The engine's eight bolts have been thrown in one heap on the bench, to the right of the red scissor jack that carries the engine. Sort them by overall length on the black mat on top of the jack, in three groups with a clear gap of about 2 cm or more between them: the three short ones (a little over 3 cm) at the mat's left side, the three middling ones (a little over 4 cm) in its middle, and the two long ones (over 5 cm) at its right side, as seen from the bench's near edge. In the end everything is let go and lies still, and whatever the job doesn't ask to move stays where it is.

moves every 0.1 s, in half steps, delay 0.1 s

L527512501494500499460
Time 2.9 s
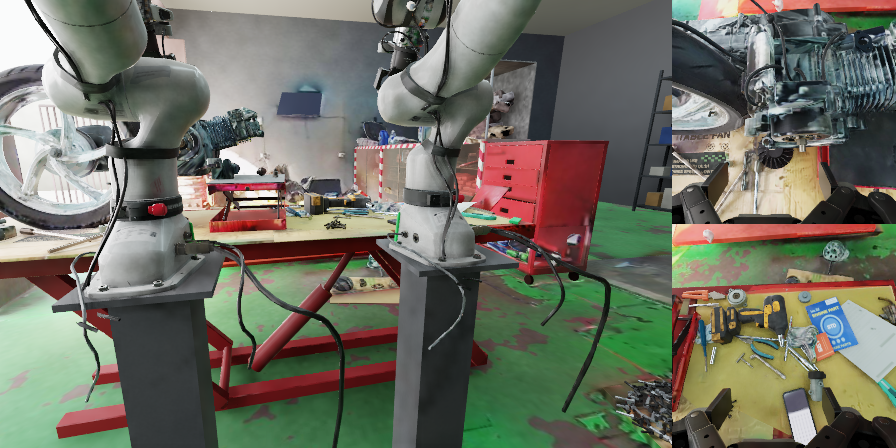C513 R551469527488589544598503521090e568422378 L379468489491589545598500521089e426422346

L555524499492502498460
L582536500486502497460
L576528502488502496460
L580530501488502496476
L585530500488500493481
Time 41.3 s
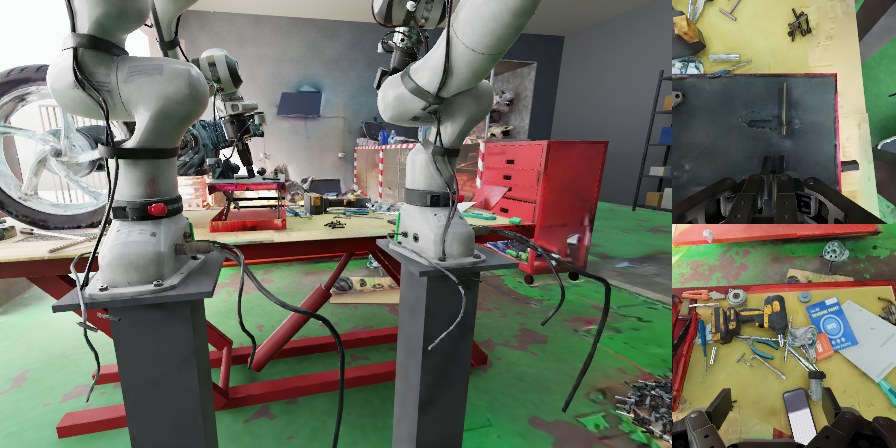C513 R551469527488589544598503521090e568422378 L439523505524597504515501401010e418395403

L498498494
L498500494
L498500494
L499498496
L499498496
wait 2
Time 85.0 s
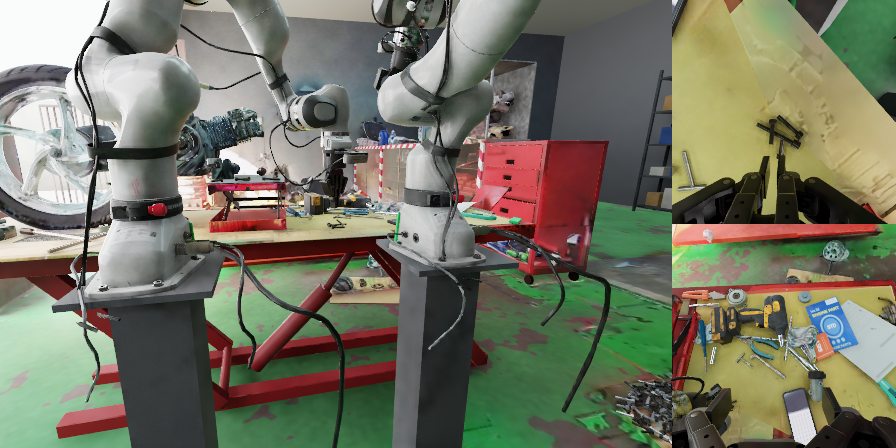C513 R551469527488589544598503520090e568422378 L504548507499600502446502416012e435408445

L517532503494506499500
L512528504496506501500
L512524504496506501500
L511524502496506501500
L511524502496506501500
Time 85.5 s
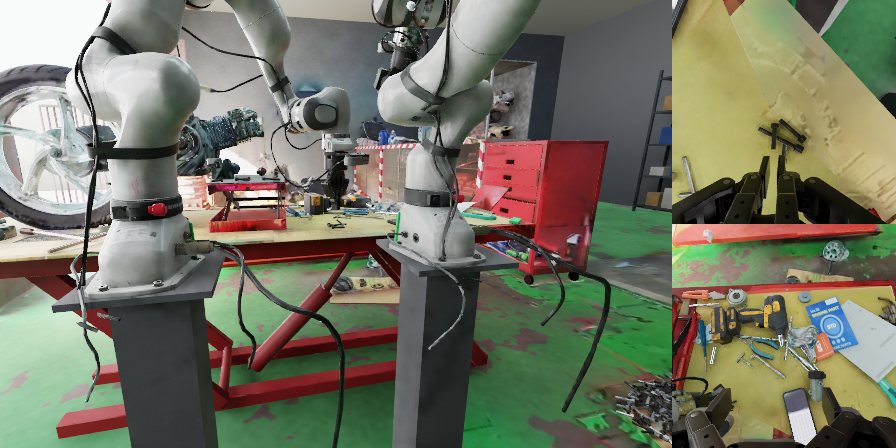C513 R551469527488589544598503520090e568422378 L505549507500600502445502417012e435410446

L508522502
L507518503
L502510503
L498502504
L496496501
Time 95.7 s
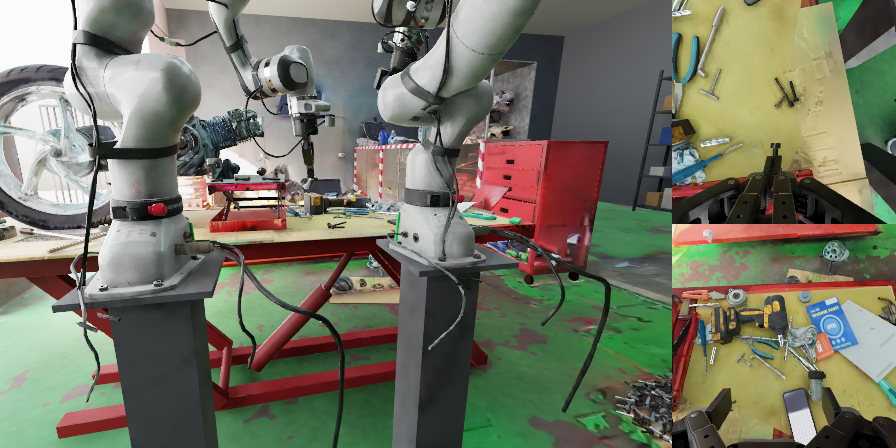C513 R551469527488589544598503520090e568422378 L484520505510599507499507400005e421396415

L394448475507494496495
L423474482
L421486483502496499495
L419494485502496499495
L408498485503494498495
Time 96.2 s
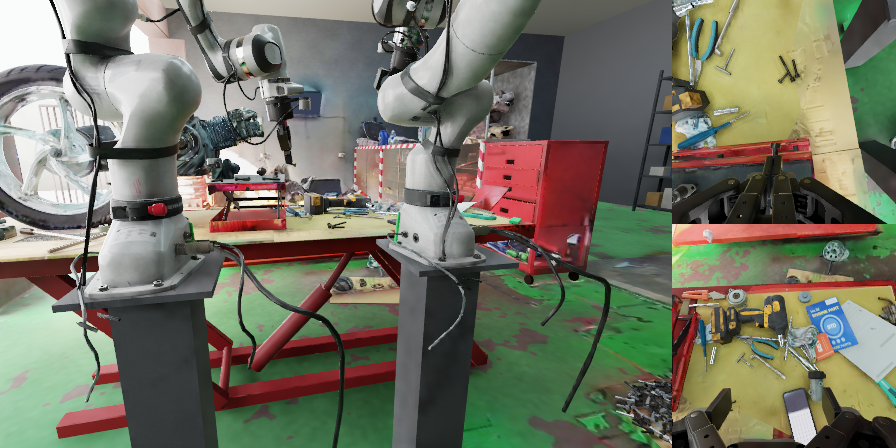C513 R551469527488589544598503520090e568422378 L468512502513598512503512401005e413396397

L424496488503496498495
L422494488505494497495
L417492488508494497495
L408494490509494496495
L425494493508496497495
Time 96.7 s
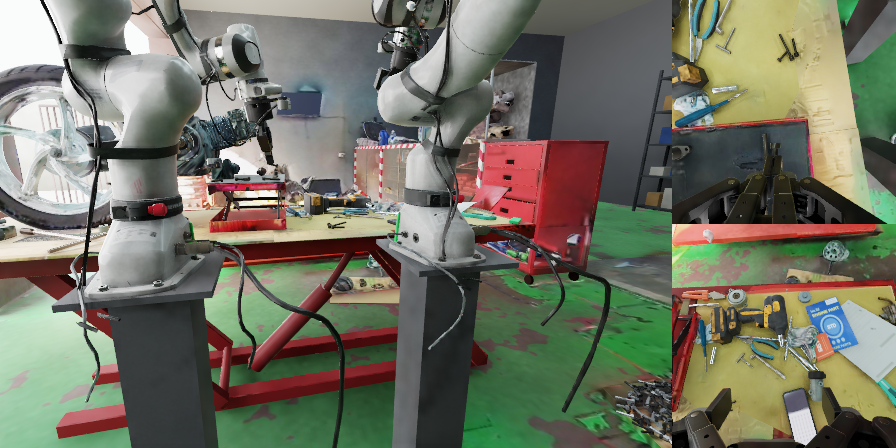C513 R551469527488589544598503520090e568422378 L454512499516598514506513401005e409397389

L423492490508496497495
L418492490509494496495
L407492491509494496495
L425492493508494497495
L421492491508494497495
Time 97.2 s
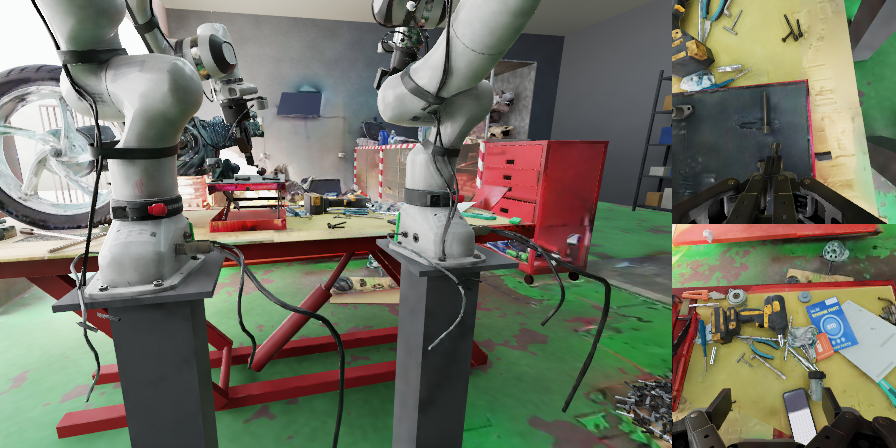C513 R551469527488589544598503520090e568422378 L439513497519597518509516402005e405399380

L417494491509494499495
L405494492511494498495
L421494493507496500495
L427504492508496502495
L436512495507496503495
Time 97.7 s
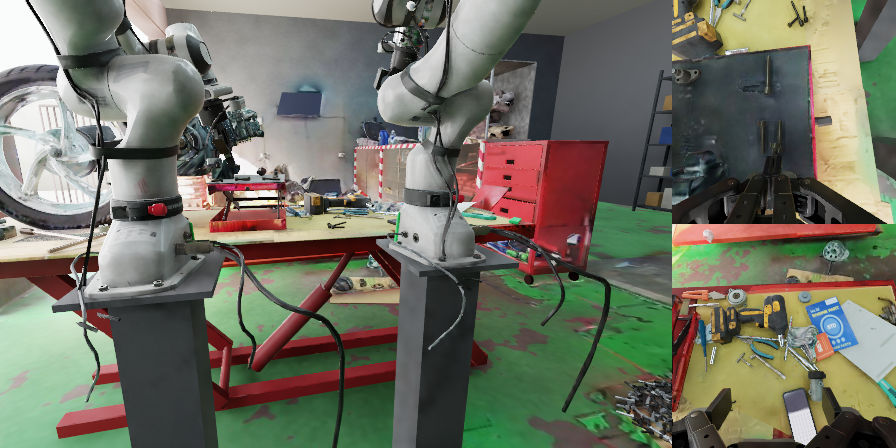C513 R551469527488589544598503520090e568422378 L426513495524595522513519403005e403402374

L439516495507496503495
L442518496505498504495
L454510500503498505495
L465510502503498508495
L471510503501500509495
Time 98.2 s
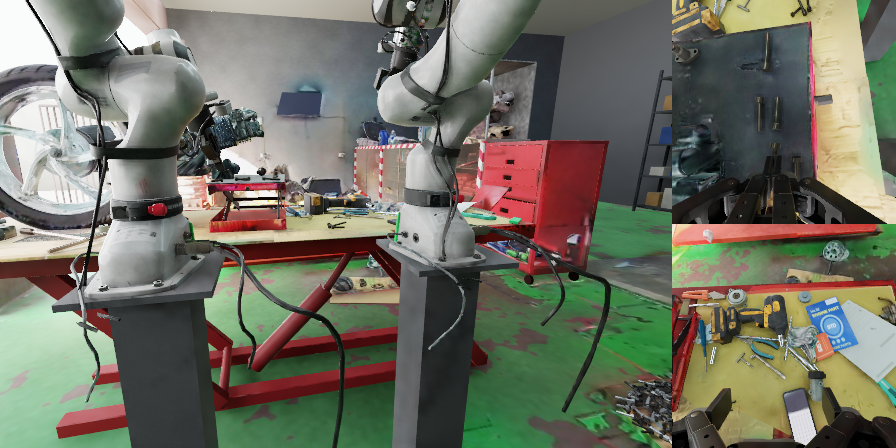C513 R551469527488589544598503520090e568422378 L419517494526593525515522404005e402403372

L472514505501500509495
L472516505501500509495
L473518506500500507495
L476520507498500508495
L477520509498500508495e514484532
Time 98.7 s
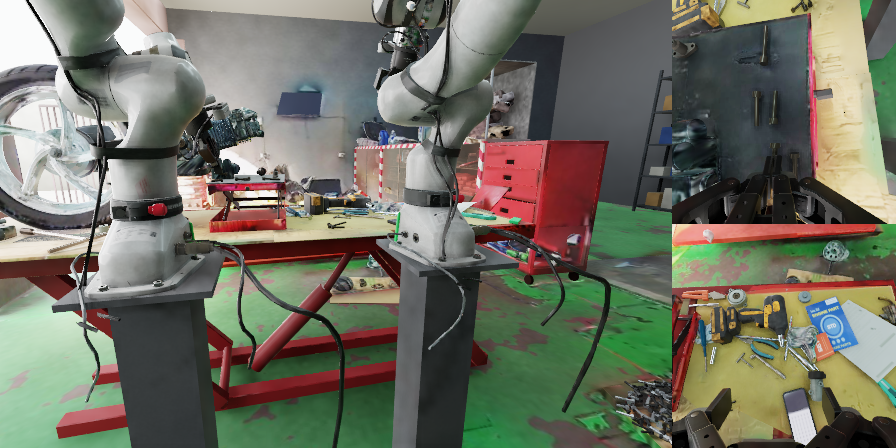C513 R551469527488589544598503520090e568422378 L418519493526593527515523404005e402403372

L480518509497500509495
L481514511496500508495
L482512512496498508495
L482508512497498507495
L483506514497498507495
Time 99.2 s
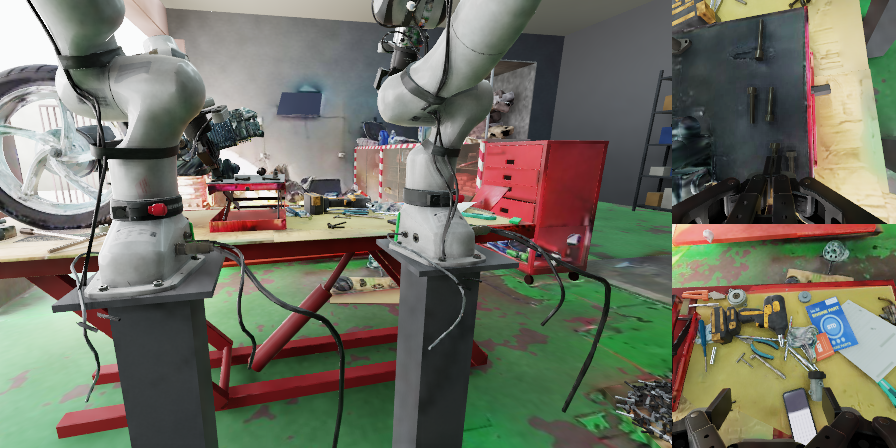C513 R551469527488589544598503520090e568422378 L417521493525593527514523404005e402403373

L485506513497498507495
L485504513497498507495
L488502511
L492500510
L496498508
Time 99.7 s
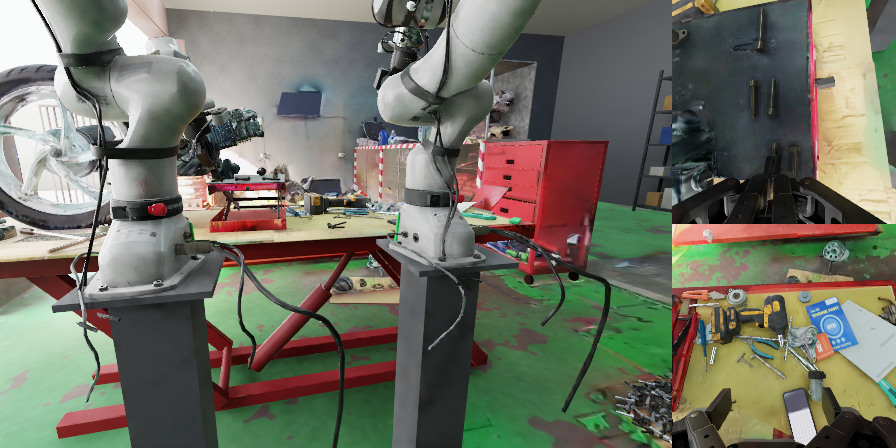C513 R551469527488589544598503520090e568422378 L415522494522594526514523404005e404401375

L499498503
hold
L503498498
L502498496
L502498496
L502498496
L502498496
L502498496
L502498496
L502498496
L502498496501500497514
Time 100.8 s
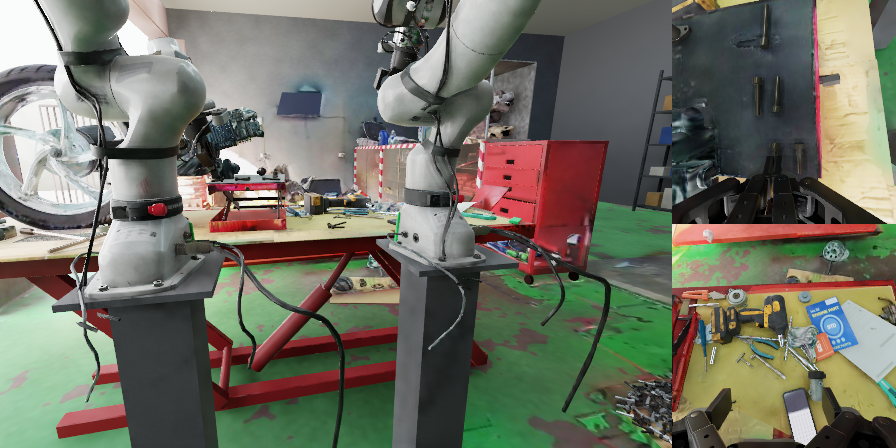C513 R551469527488589544598503520090e568422378 L415522495522594525514523404005e404401377

L502498496501500497508
L502498496501500497508
L505496497
L505496497
L507496496
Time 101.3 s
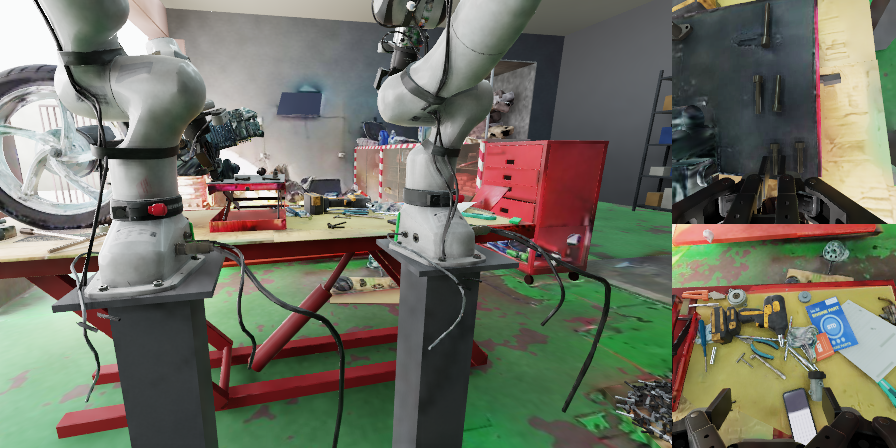C513 R551469527488589544598503520090e568422378 L414522495522594526515523404012e404401377

L505498497
L505498497
hold
hold
hold
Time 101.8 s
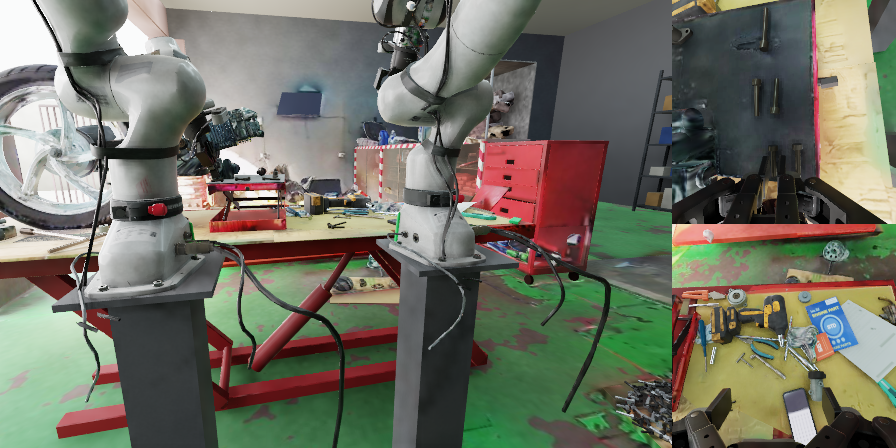C513 R551469527488589544598503520090e568422378 L415522494523594526515523404012e404401376

L506484501
L511468502
L539460507498498504500
L564456512496494505500
L571460515496492508500
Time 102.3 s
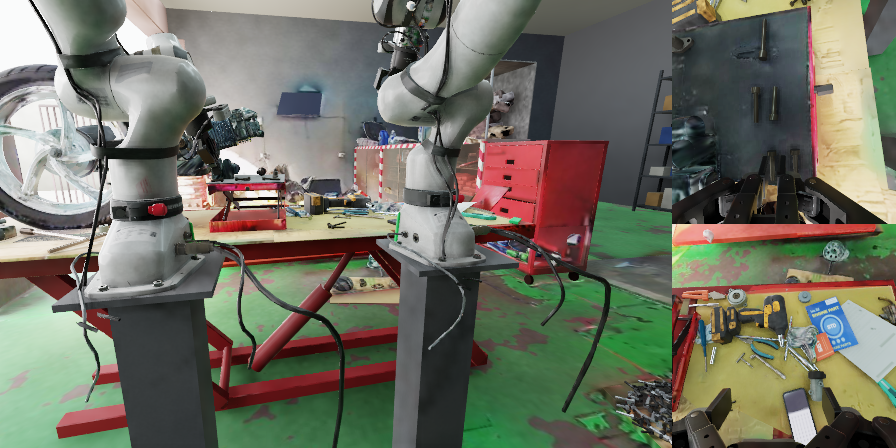C513 R551469527488589544598503520090e568422378 L418519494523594525515522404012e404402373

L582474517493490507500
L587486518493488507500
L593492519492488506500
L573500518492490506500
L574504520489490505500
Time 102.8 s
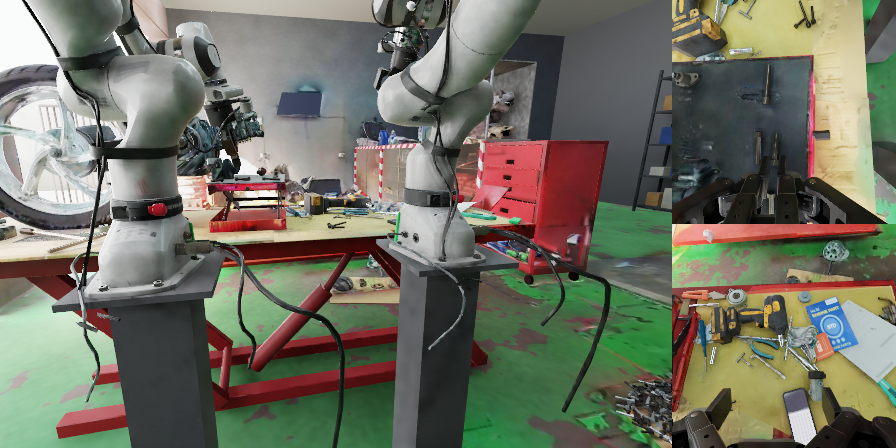C513 R551469527488589544598503520090e568422378 L433514495518595525519522404012e406403372

L579510524489488505500
L594512528486488505500
L580514525488492503500
L586516526486492505500
L590516526485490503500
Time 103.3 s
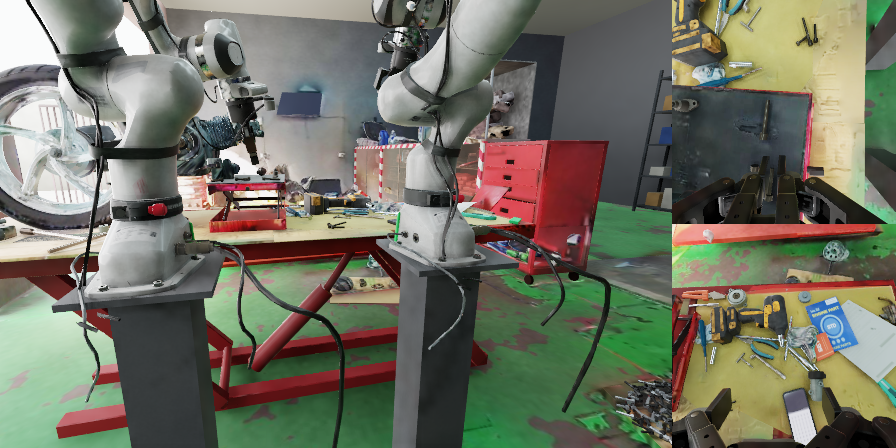C513 R551469527488589544598503520090e568422378 L446512496514596524524520405012e409401376

L603516527483488504500
L586516524485490503500
L592518525486492505500
L593522526486490505500
L602524525486490505500
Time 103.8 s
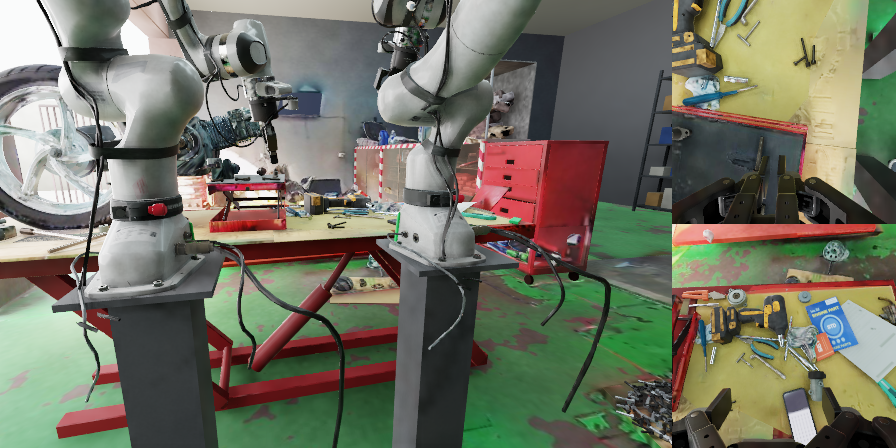C513 R551469527488589544598503520090e568422378 L460512497511597520529516406012e414398384

L580524525489492505500
L577538528487492506500
L573550530486492507500
L583560530487490509500
L568554529487492506500
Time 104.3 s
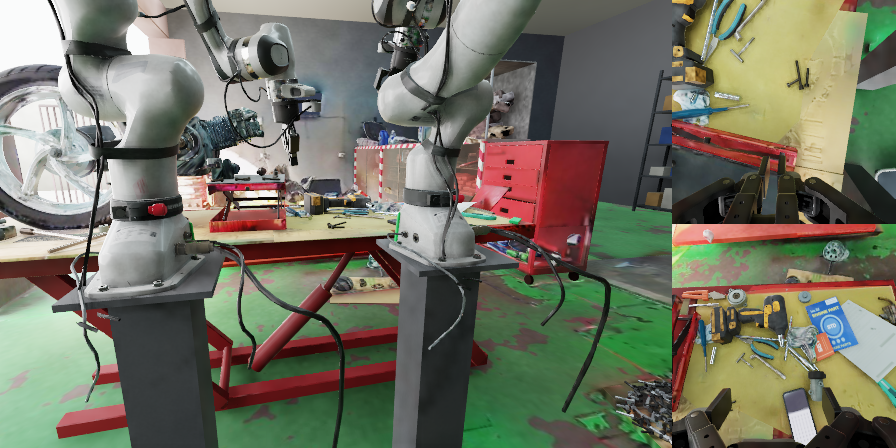C513 R551469527488589544598503520090e568422378 L474514498509598516534512407012e418396394

L568568529487492506500
L563580529487492506500
L568592529489490505500
L560578527489494502500
L564586527490494500500
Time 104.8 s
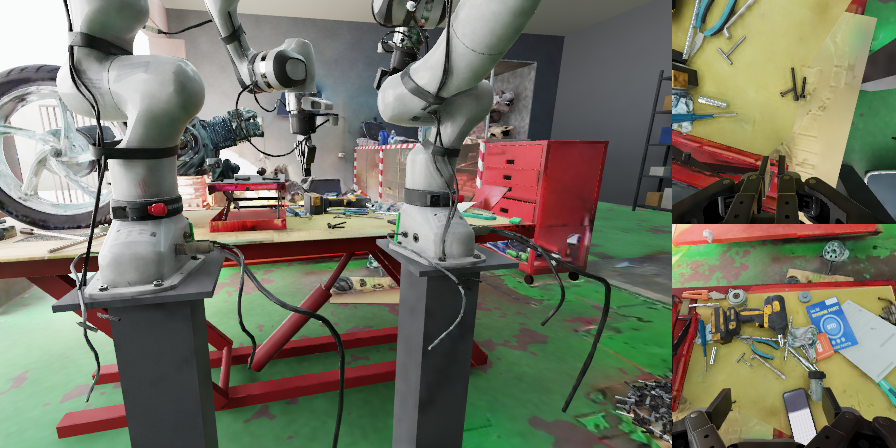C513 R551469527488589544598503521090e568422378 L484523499503599511539509409012e423396408

L564590527490492500500
L571598527488490501500
L563584522490492500500
L570586521489494498500
L568584519491494497500
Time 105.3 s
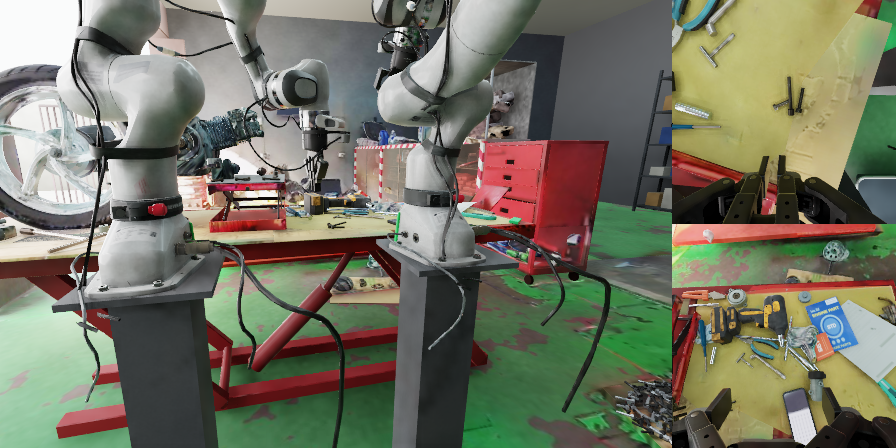C513 R551469527488589544598503521090e568422378 L491534500500600507544506410012e426399425

L564582517492494498500
L559578516492494498500
L549564515494496499500
L542558515
L537552516496498498500
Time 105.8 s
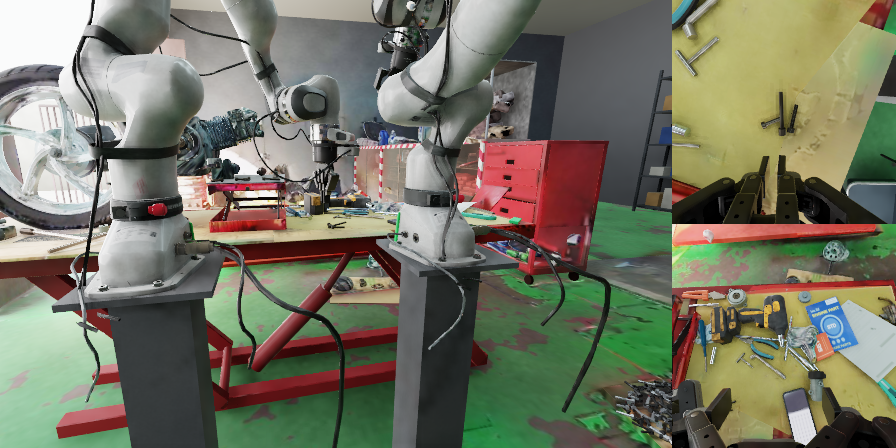C513 R551469527488589544598503521090e568422378 L497543501500600503547503412012e429403437

L536548514
L533548514496498498500
L533548514
L532548512497498499500
L532550512
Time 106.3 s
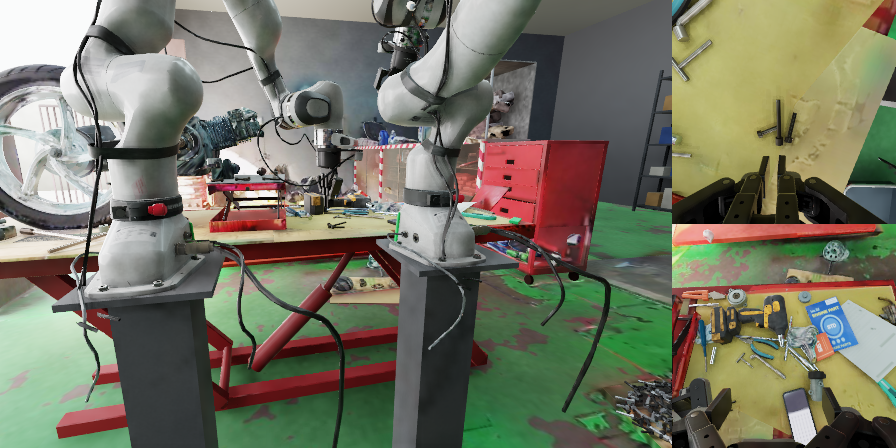C513 R551469527488589544598503521090e568422378 L500547502500600501549501413012e431405441

L531548510497498499500
L528542510
L524538510
L520534511
L518532509
